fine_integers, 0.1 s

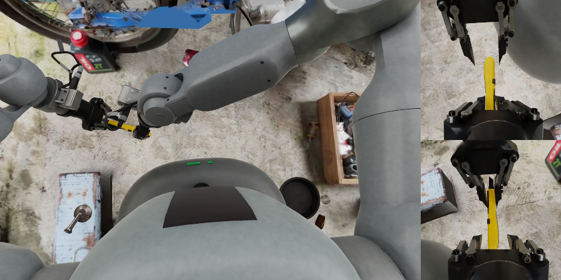R 301 185 266, 4 38 -92, 96 -27 -7, 44. L 314 251 250, -8 -39 -92, -96 27 -3, 17. Camera 120 10 1000, 18 -5 -98, -3 -100 4
30066,18479,26643,-22718,-16915,-3834,4448,31370,25108,25028,16914,-22441,3890,1711

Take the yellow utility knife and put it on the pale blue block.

30550,15900,27717,-22752,-16899,-3817,4562,30448,27769,24212,17716,-21446,4265,0
